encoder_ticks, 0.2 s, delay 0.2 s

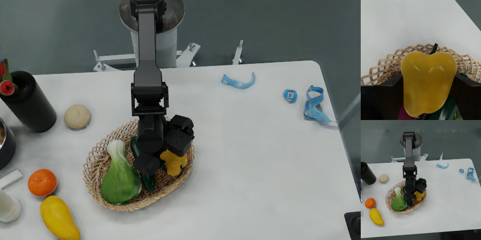R joints -4 135 118 -51 -16 -51, 550 14 71, 39 25 -89, 74 -66 14, 53. Camera 892 -9 968, -46 6 -89, 11 99 1
2008,3581,3394,1472,1863,1473,53

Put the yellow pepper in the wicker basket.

2004,3591,3350,1530,1855,1451,19
